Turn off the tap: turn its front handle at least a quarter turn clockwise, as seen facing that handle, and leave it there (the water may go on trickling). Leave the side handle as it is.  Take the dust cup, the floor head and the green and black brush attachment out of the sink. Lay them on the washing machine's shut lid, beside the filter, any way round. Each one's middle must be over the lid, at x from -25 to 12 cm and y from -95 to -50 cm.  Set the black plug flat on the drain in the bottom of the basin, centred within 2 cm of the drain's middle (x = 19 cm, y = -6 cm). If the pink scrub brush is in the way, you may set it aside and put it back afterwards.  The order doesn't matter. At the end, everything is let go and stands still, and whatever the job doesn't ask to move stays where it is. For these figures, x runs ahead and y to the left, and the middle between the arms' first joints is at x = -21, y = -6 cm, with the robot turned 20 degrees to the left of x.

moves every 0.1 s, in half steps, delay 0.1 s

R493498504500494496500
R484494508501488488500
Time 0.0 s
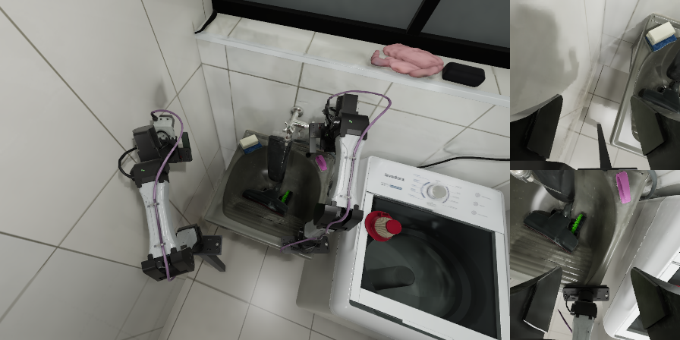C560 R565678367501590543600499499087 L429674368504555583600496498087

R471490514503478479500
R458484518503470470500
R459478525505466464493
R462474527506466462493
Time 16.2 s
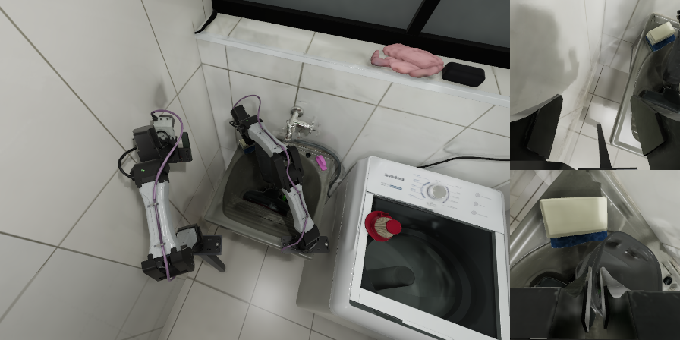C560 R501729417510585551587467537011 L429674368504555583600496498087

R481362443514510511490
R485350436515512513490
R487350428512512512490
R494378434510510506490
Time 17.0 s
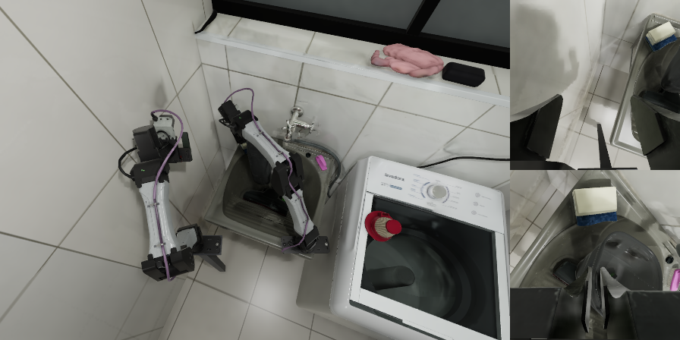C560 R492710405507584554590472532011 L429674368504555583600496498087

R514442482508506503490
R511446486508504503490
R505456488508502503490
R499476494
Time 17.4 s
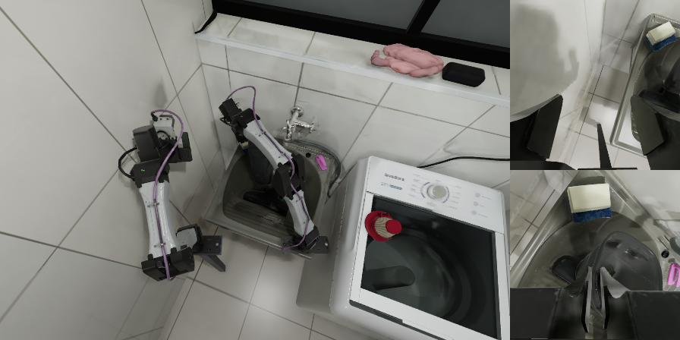C560 R494705404508582556591471529011 L429674368504555583600496498087

R496498495
R496512500
R498514501
R498514501
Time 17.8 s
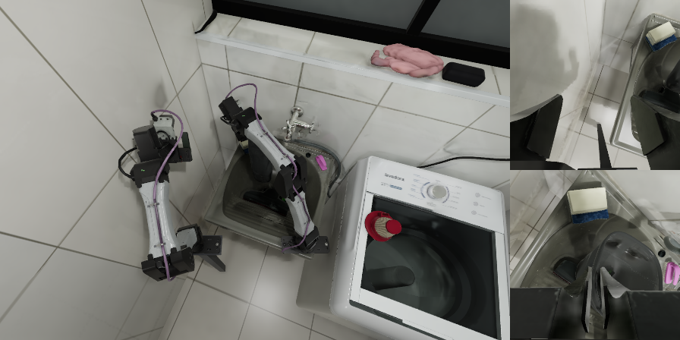C560 R494701403507581558592472528011 L429674368504555583600496498087

R499514503
R499514503
R498514501
R498514501
R498514501
R499512503
R497508504
R497506504
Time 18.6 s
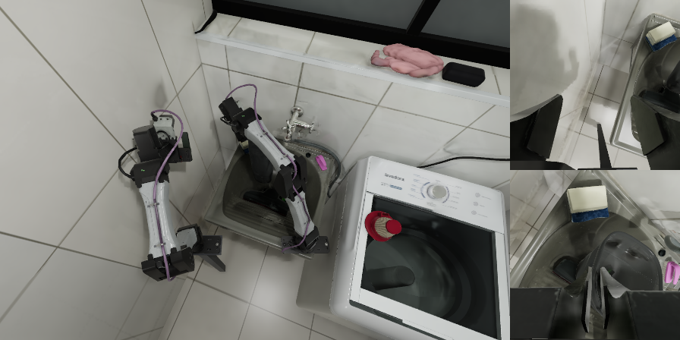C560 R494702402508581558591471528011 L429674368504555583600496498087

R497506504
R497506504
R497506504
R497506504
R497506504
R497504504
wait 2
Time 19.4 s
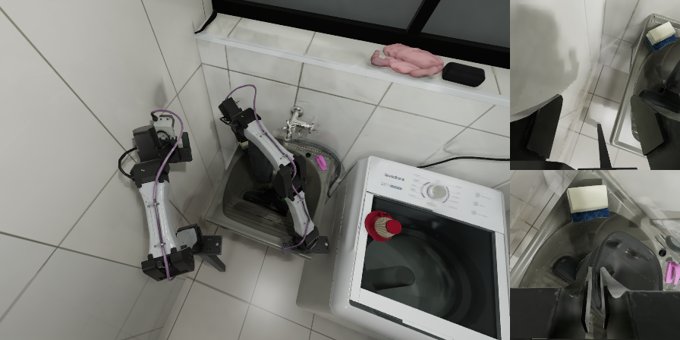C560 R494703403508582557591471529011 L429674368504555583600496498087

hold
hold
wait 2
R502498486499504507490
R503496474503508514490
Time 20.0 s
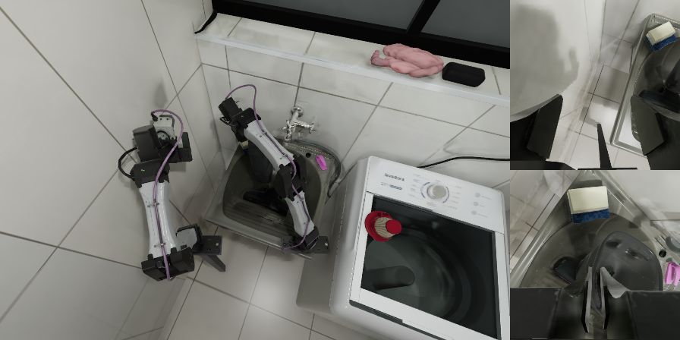C560 R494703403508581557591471529011 L429674368504555583600496498087

R514486451505516529490
R519452433515522544490
R526414430525528555490
R527400438532530560490
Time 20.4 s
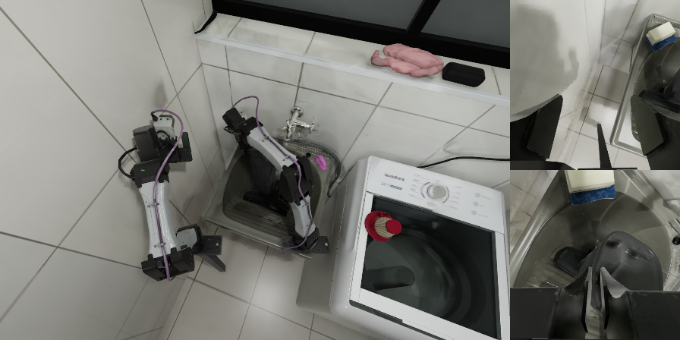C560 R498710394508585553594476524011 L429674368504555583600496498087

R532408447531530558490
R538428450526528554490
R542438455525528550491
R550438458524528549491
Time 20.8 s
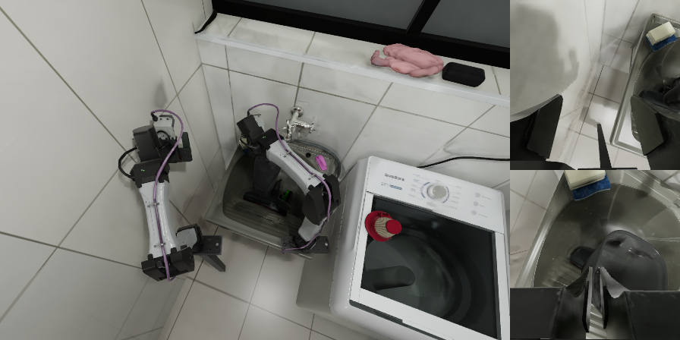C560 R505701383498579562599494511009 L429674368504555583600496498087

R552436461525526548492
R552432461527526547493
R553436463528524544493
R554438465529524541493
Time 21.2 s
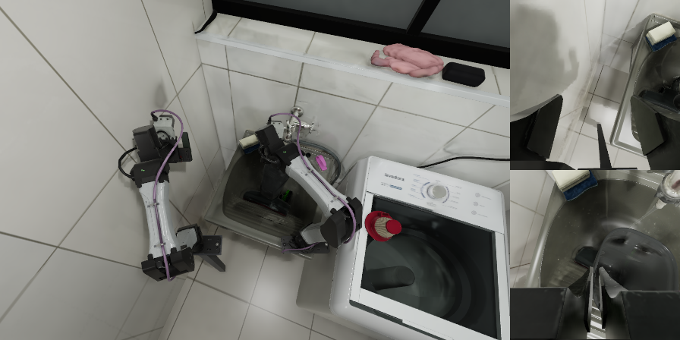C560 R515697375494573568600509498007 L429674368504555583600496498087

R558440467527524538494
R559440471529524537494
R562440472528524535494
R563442474529524532494
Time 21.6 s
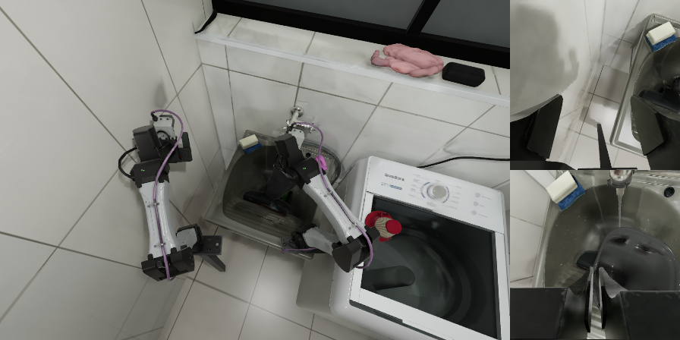C560 R528692368496565576597522486007 L429674368504555583600496498087

R564440476529526532494
R564442476528526531494
R564440476527526529495
R560440473527526527495
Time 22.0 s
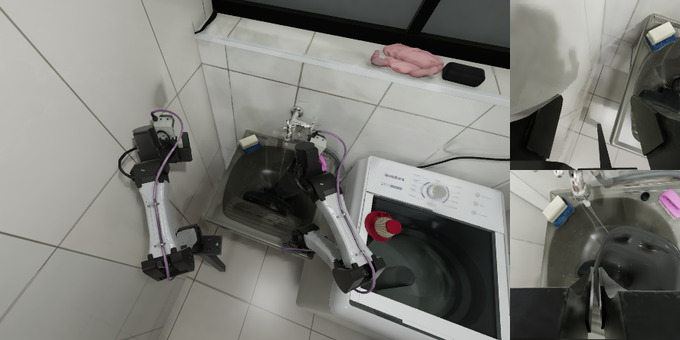C560 R540687365502557582592531476006 L429674368504555583600496498087

R559442471524526526495
R560444468523528524495
R558444465523530524495
R556438464526528525495
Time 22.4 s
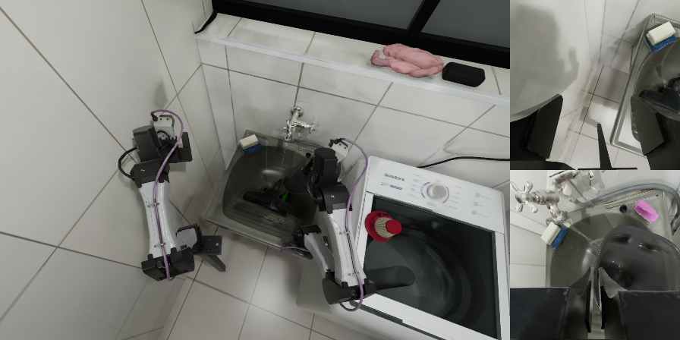C560 R553681361515551585584539462006 L429674368504555583600496498087

R552428461530530525495
R550418462534530524495
R542408459537530522495
R541402460539530521495
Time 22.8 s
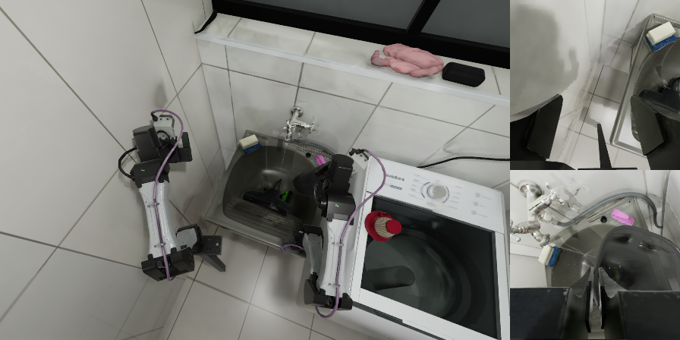C560 R566678355530548582570547447006 L429674368504555583600496498087

R537400457538532519495
R535404458538532519495
R529406459539532516495
R528408462539532516495
